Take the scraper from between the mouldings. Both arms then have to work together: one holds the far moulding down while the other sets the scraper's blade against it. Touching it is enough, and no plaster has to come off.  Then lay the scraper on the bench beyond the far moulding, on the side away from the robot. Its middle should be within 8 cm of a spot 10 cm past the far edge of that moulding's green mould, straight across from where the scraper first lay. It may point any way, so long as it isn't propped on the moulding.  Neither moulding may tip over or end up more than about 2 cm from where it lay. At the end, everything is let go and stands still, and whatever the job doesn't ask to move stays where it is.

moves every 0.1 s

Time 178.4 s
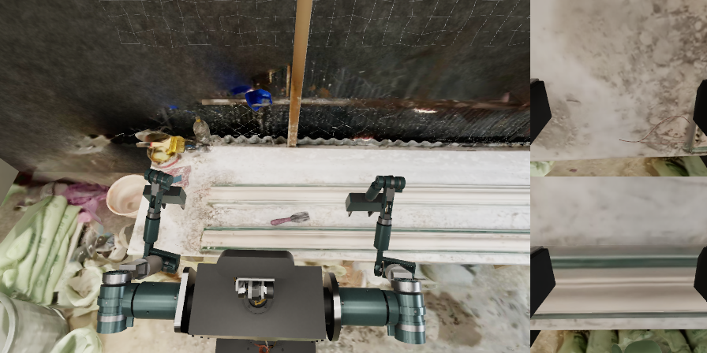C559 R599803383500600500600500499080e607787319 L393800389501600503600499494080e385786326

R499500500e499500500
R497501501499502500500e499499502 L499501498
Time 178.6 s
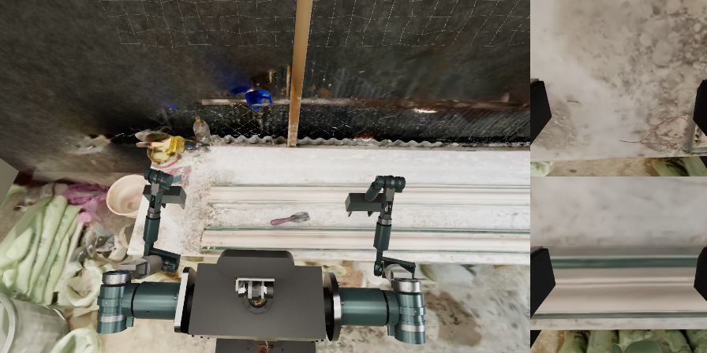C559 R598803383500600500600500498080e607787319 L393800390501600503600499494080e385786326

R492503502498504500500e496499503 L499502498
R487505504498505500500e493499504 L499501498
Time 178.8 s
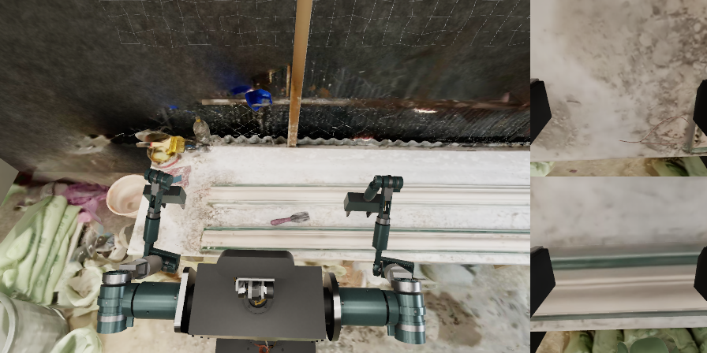C559 R596805383499600498600500494080e606787319 L393800390501600503600499494080e385786326

R482506504498506500500e491498505 L499501498
R478507504497508500500e489498506
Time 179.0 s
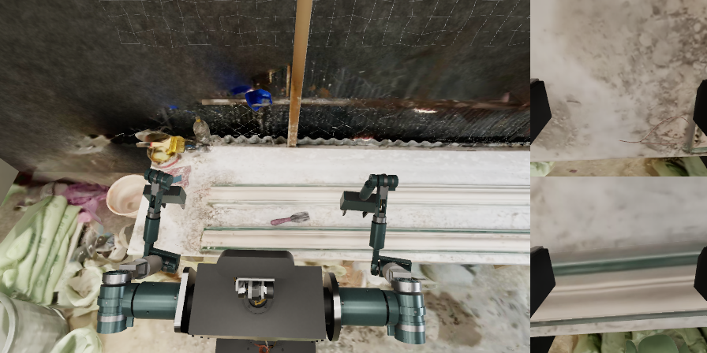C559 R592806383499600496599501488080e603787320 L393800390501600503600499494080e385786326

R475508504496510500500e487497507
R471508504496511499500e485496508
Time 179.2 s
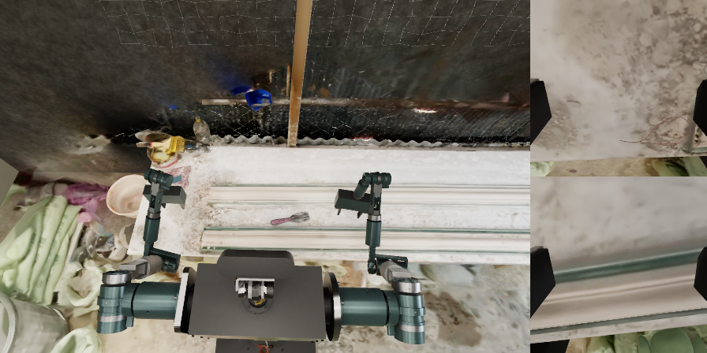C559 R586808384498600493598500480080e600786322 L393800389501600503600499494080e385786326

R468509504496511498500e483496508
R465509504496511498500e482495509
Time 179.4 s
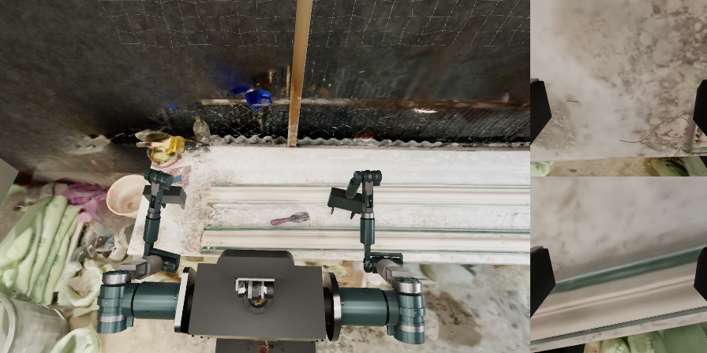C559 R579810385499600491596498471080e597786323 L393800389501600503600499494080e385786326

R463508503496512497500e481494509
R461508502496513495500e479493509
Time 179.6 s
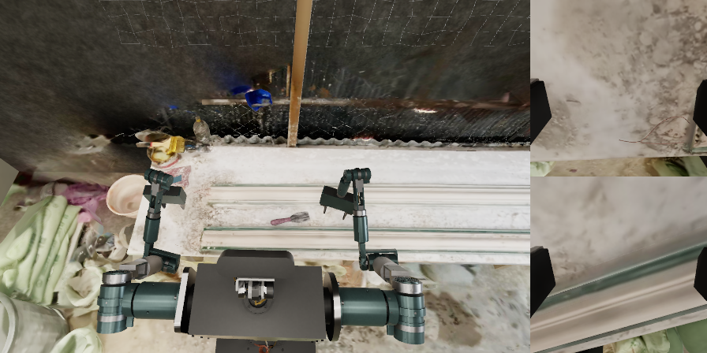C559 R571812386500599487592495461080e592784325 L393800389501600502600499494080e385786326

R460508501497514494500e478492509
R460507499498514493500e478492509
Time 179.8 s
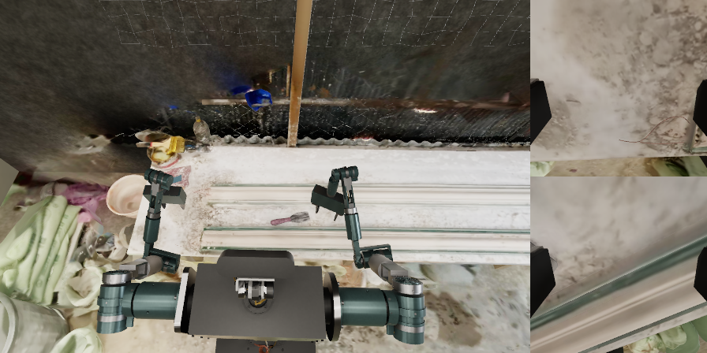C559 R563814386503599485587490451080e588783327 L393800389501600502600499494080e385786326

R460506498499513492500e478491509
R461505498500513491500e478490509
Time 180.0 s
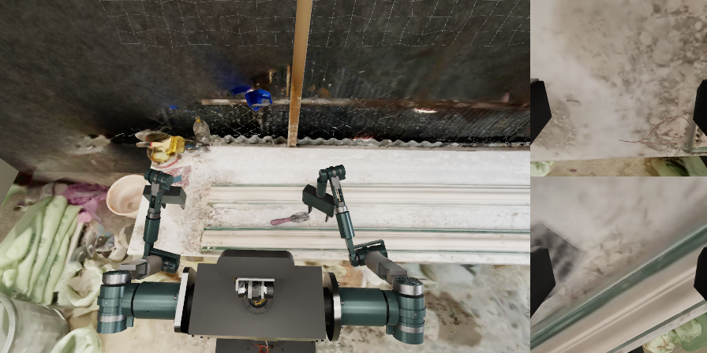C559 R554815385507598484580485442080e583781329 L393800389501600502600499494080e385786326

R462504498501513490500e478489509
R464503497503513490500e478489508
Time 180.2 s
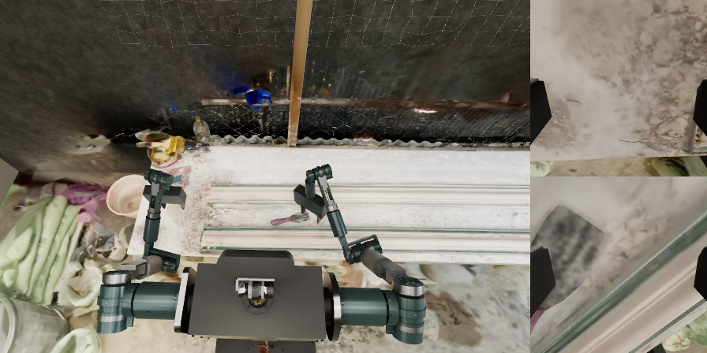C559 R546816385513598484572480434080e578779330 L393800389501600502600499494080e385786326

R466502497505513489500e478489507
R468502497506513489500e479488507
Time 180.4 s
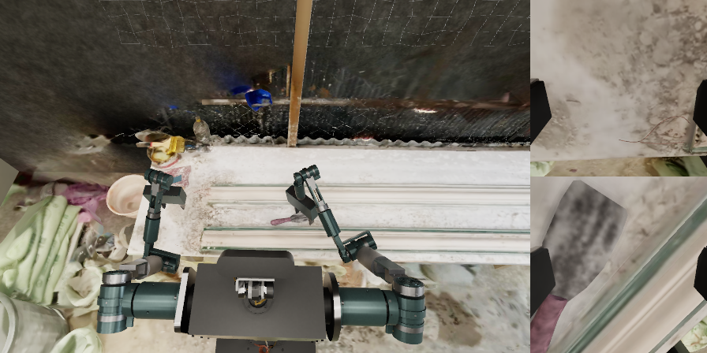C559 R539817384519597485563477426080e573777331 L393800389501600502600499494080e385786326

R471501497507512489500e479487506
R474500497508512489500e480487506
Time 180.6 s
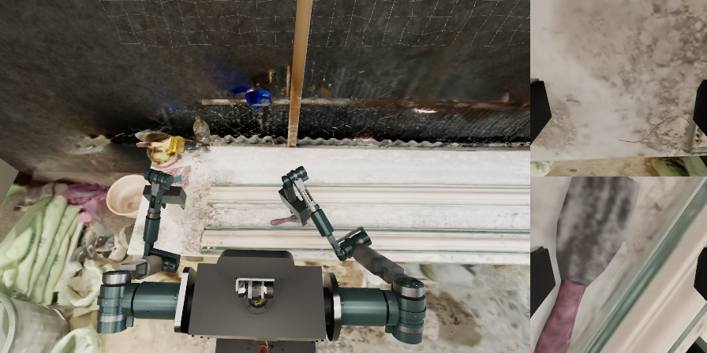C559 R532817383525596488553476419080e569774332 L393800389501600502600499494080e385786326

R476499498509512489500e481487505
R480498499510511490500e483487505
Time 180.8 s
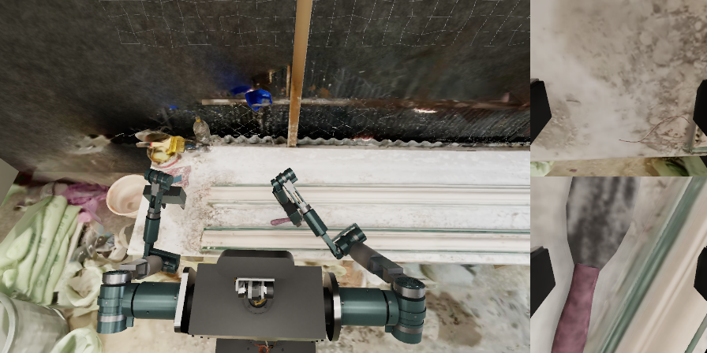C559 R527817383531595492544478413080e565772333 L393800389501600502600499494080e385786326

R482497500511509491500e485489504
R485497501512509491500e486489503
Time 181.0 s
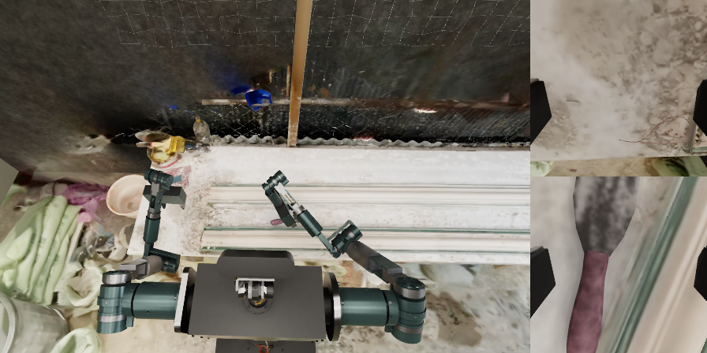C559 R523816382537593497536483408080e562769334 L393800389501600502600499494080e385786326

R487497502511508492500e487490503
R489497502510507494500e488490502
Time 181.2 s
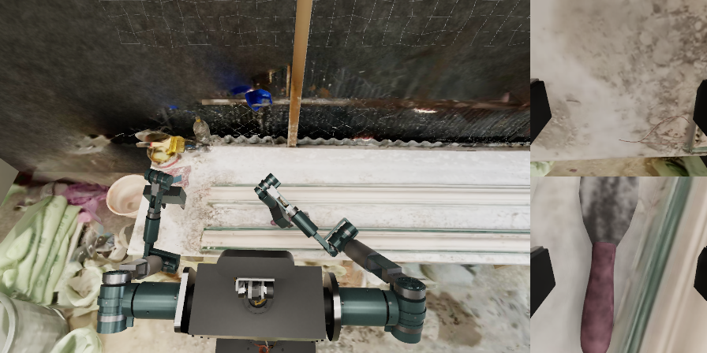C559 R520816382541591502529488405080e559767334 L393800389501600502600499494080e385786326

R492497502510507495500e491492502
R494497503509505495500e492493502
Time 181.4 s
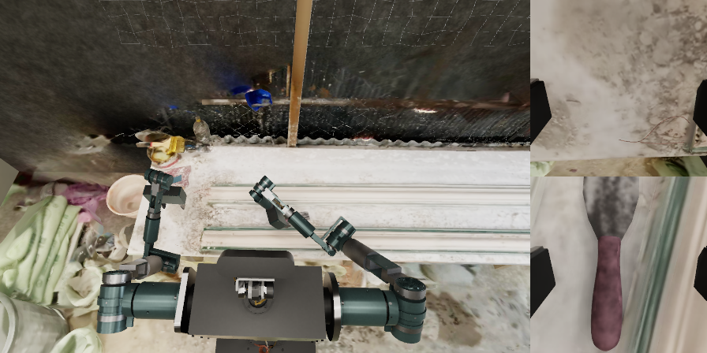C559 R518815383544589506524494403080e557766335 L393800389501600502600499494080e385786326

R496497503507504496500e494494502
R498498502505503497500e496495502
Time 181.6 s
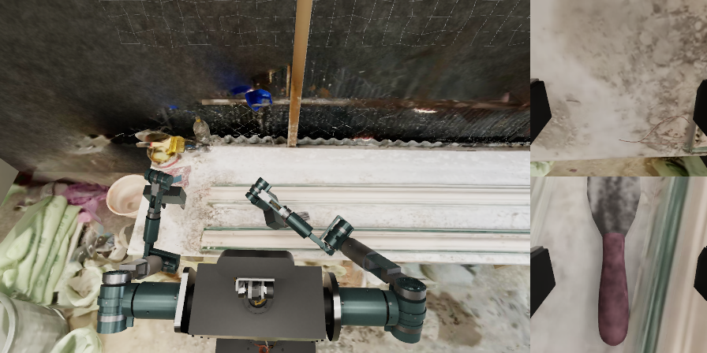C559 R517815383547588508521498402080e555765335 L393800389501600502600499494080e385786326

R500499502503502498500e498497501
R502500502e500499501
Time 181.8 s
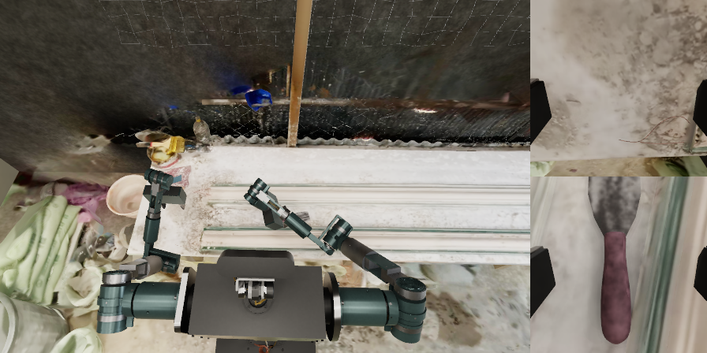C559 R516815383547588509520499402080e555764335 L393800389501600502600499494080e385786326

R503500502
R503500502
R503500502
R503500502
R503500502
R503500502
R502500501
hold
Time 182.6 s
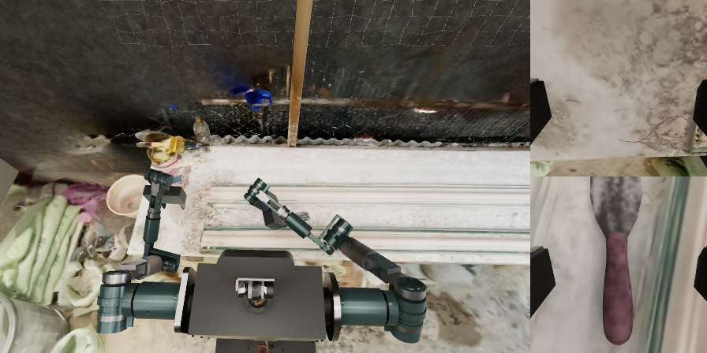C559 R517814383548587509520499402080e555764335 L393800389501600502600499494080e385786326

hold
hold
R500505501500499500460
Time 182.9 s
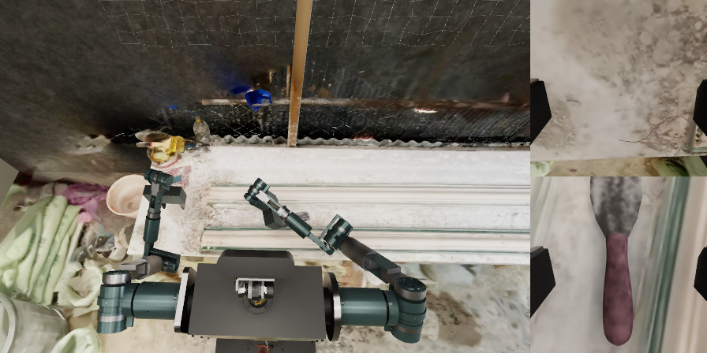C559 R517815383548587510521500402070e555764335 L393800389501600502600499494080e385786326

R500510502500499500460
R501512502500499499475
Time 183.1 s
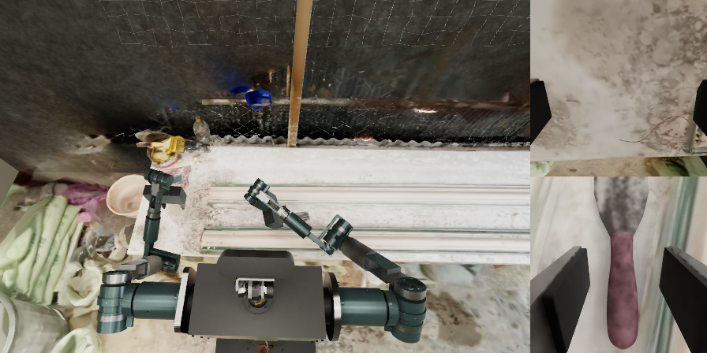C559 R517817384548587510521500402038e555764335 L393800389501600502600499494080e385786326

R501512502500499499495
R500512501e504498505
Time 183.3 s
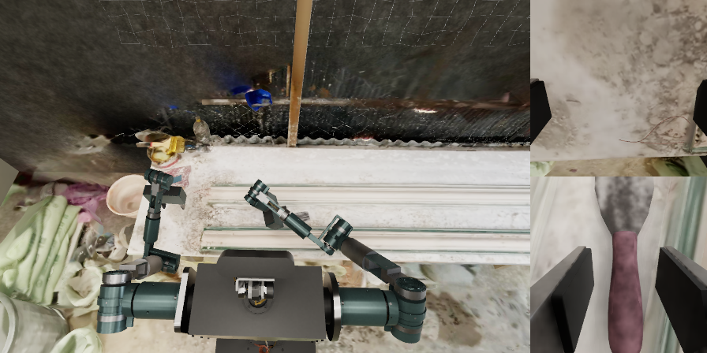C559 R517820384548587510522500402035e555764335 L393800389501600502600499494080e385786326

R500511501e505497506
R502510502
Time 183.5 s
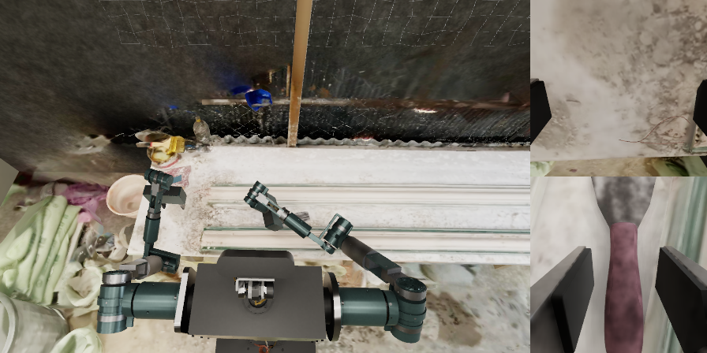C559 R517822385548587511522500402035e556764336 L393800389501600502600499494080e385786326

R501512500
R500511500
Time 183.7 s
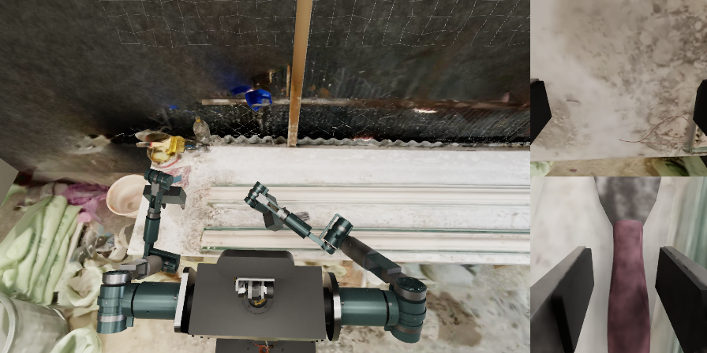C559 R517824385548587511522500402035e556764336 L393800389501600502600499494080e385786326

R500510500
R501508500
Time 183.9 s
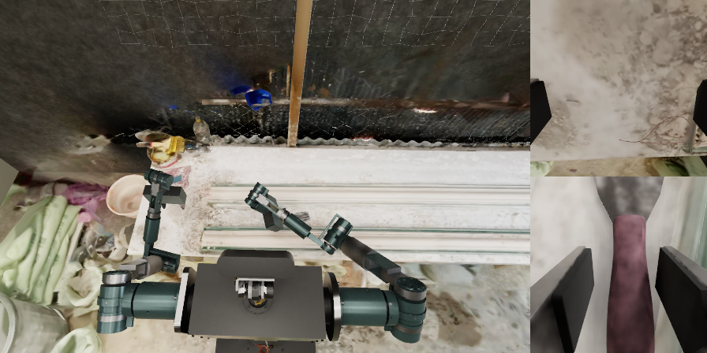C559 R517826385548587511522500402035e556764335 L393800389501600502600499494080e385786326

R501506499e504498504
R500503499500500500466e504498504
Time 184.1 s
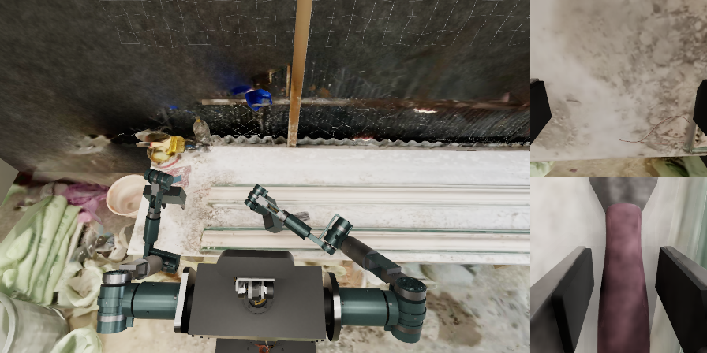C559 R516827384548587510522499403030e556764335 L393800389501600502600499494080e385786326

R501500502501500500466
R501500501500500500477
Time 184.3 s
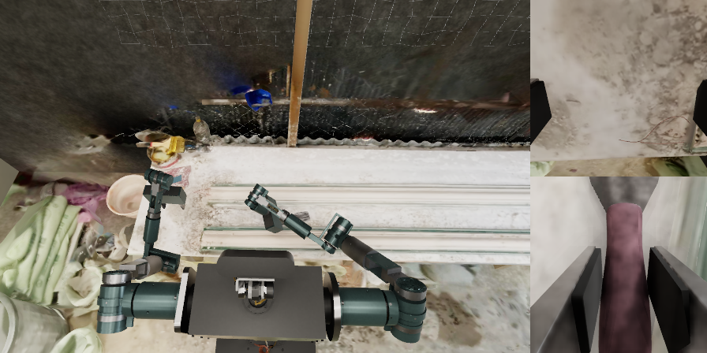C559 R517827384548587511522500402025e556764336 L393800389501600502600499494080e385786326

R500500500500500500477
R500500500500500500477
R500496500
R500491500
